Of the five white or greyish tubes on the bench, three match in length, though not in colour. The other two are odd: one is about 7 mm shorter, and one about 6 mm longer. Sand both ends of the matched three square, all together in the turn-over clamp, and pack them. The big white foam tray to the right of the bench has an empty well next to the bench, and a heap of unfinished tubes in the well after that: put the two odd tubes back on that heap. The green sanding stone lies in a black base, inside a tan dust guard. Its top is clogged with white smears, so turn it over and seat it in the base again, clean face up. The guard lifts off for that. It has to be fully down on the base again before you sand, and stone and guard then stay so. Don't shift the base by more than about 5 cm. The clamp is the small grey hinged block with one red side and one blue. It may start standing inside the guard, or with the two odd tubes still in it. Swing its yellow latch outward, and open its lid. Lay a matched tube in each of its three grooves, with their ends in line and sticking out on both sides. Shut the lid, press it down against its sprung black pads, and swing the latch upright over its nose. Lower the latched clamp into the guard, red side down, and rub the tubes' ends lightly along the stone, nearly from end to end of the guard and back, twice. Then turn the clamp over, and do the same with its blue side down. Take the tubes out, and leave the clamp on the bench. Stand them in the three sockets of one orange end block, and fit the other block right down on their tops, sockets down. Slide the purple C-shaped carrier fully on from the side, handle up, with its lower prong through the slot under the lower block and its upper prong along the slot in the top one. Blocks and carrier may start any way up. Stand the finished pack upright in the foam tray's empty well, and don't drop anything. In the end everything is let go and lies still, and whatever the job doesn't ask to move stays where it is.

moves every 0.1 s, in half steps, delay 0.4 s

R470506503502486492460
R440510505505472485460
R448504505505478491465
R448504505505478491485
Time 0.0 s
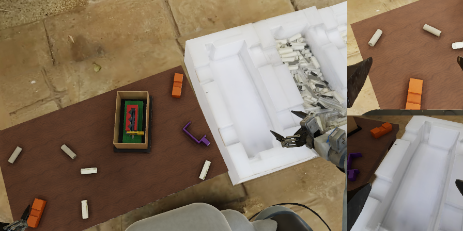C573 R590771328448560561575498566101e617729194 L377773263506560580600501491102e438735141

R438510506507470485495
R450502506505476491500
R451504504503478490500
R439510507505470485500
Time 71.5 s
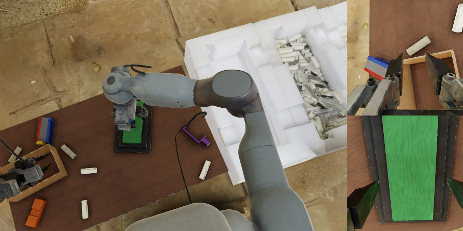C573 R463806339500600498400500501085e545699323 L395784298533578553531544416028e387639237

R501492504e499484504 L437504502470488502500
R502492509 L448498512482492503500
R499494504 L451514504480494502500e493522515
R499496504 L447530490472490502500e489536522
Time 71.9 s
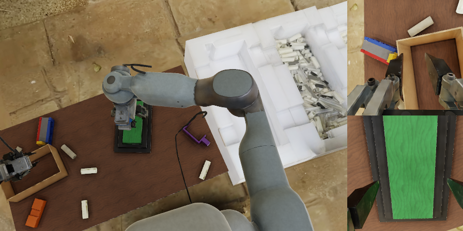C573 R463805339500600498400500502085e545698323 L385784299529586542536531412028e388638237

R499496504 L446520505478490504500
R499496504 L461522503485494502500
R499496504 L469528499487496502500
R499496504 L473528494487496502500
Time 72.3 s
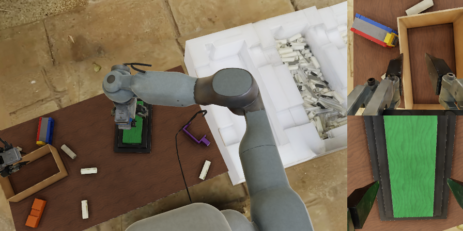C573 R463804339500600498400500502085e545697323 L375786300526592529542516411028e388641240

R499496502 L480520496489496501500
L483518495492496500500
L487516494492498500500
L487514494494498500500
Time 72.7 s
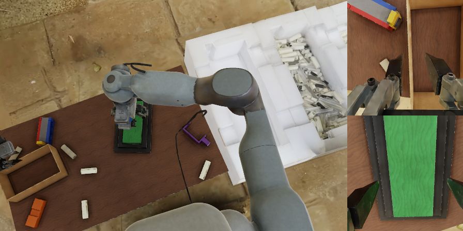C573 R463804340500600498400500502085e545696323 L368790301523595519546507411028e387647245

L489512497494498500500
L490512493494498500500
L492512493
L492510493494498500500
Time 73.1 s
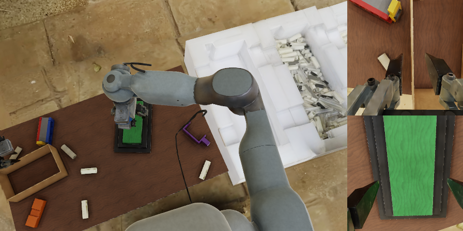C573 R463804340500600498400500502085e545696323 L365793302523596516547503412028e387650248

L496506493
L497504495
L500504494
L500504492
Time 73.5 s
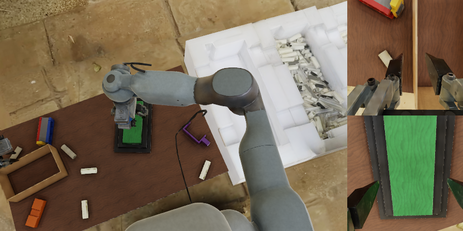C573 R463804340500600498400500502085e545696323 L363794302523596514548502412028e387652250

L500502492e494502492
L500502492
L500502494
L500502494
L500502494
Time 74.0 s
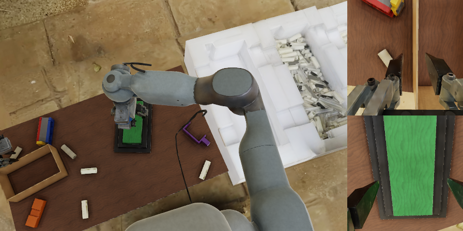C573 R463804340500600498400500502085e545696323 L363795302522597513548501412028e387653250

L500502492
L498502491
L498502491
L498502491
L498502491
L498502493
L498502493
L498502493
L500502494
L500502494
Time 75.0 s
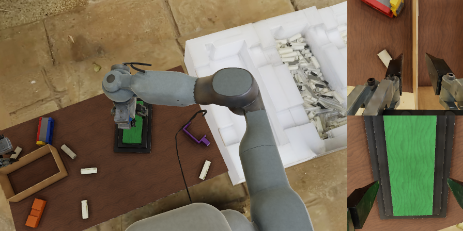C573 R463804340500600498400500502085e545696323 L363795302523597513548500412028e387653249

L500502494
L500502494
L499502496
L499502496
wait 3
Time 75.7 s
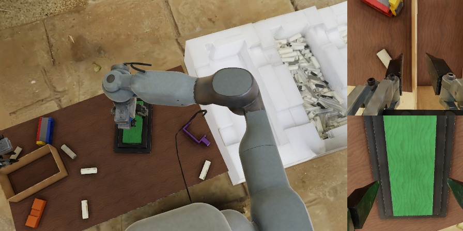C573 R463804340500600498400500502085e545696323 L363795301523597512548500412028e387653250

hold
L506518500
L510532501
L515534500
L509518505
L506514508
L504516507
L505516506
